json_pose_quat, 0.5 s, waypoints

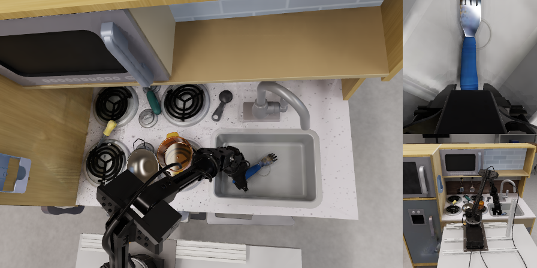R 232 -199 28, -18 -12 -98, -77 -60 21, 34. Camera 153 -249 767, 25 19 -95, 6 -98 -18
{"arm": {"position": [0.232, -0.199, 0.028], "rotation": [0.095, 0.893, -0.437, -0.052], "gripper": 0.034}}

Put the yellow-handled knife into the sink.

{"arm": {"position": [0.234, -0.200, 0.029], "rotation": [0.096, 0.892, -0.438, -0.051], "gripper": 0.035}}
